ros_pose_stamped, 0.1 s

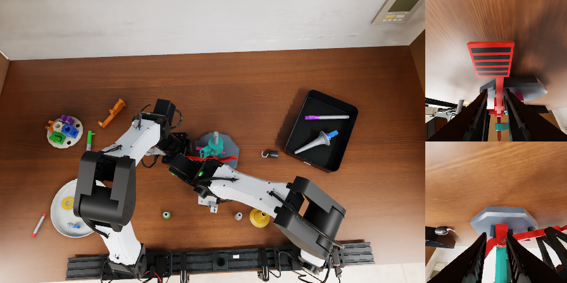R 265 8 59, 44 -17 -88, 23 97 -7, 32. L 315 94 40, -11 -44 -89, 97 -24 0, 29. Camera 30 31 903, 37 -2 -93, -5 -100 0
right_pose: {position: {x: 0.2648, y: 0.0082, z: 0.0592}, orientation: {x: 0.105, y: 0.965, z: -0.061, w: 0.232}}
right_gripper: {position: 0.0316}
left_pose: {position: {x: 0.3149, y: 0.0943, z: 0.0402}, orientation: {x: 0.764, y: 0.601, z: -0.184, w: 0.144}}
left_gripper: {position: 0.0291}

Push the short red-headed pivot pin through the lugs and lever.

right_pose: {position: {x: 0.2310, y: -0.0109, z: 0.1004}, orientation: {x: 0.104, y: 0.967, z: -0.106, w: 0.208}}
right_gripper: {position: 0.0321}
left_pose: {position: {x: 0.3029, y: 0.1055, z: 0.0548}, orientation: {x: 0.766, y: 0.599, z: -0.201, w: 0.123}}
left_gripper: {position: 0.0293}
